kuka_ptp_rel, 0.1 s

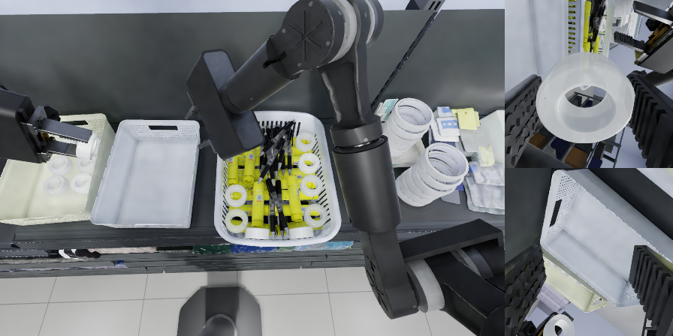R joints -59 85 72 -103 40 102 94, 523 -90 186, 23 52 -82, -79 -39 -47, 52. L joints -110 -81 119 -107 -71 78 -47, 485 105 200, -4 -91 -42, 7 -42 91, 49. Camera 256 -177 554, 45 -3 -89, -3 -100 2

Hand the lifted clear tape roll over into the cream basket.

R: PTP_REL {A1 2.23, A2 -0.93, A3 -3.41, A4 0.28, A5 -2.48, A6 0.36, A7 -3.18}
R: GRIP(51.1)
L: PTP_REL {A1 -2.18, A2 1.70, A3 1.71, A4 -1.88, A5 1.99, A6 4.23, A7 -4.53}
L: GRIP(36.9)
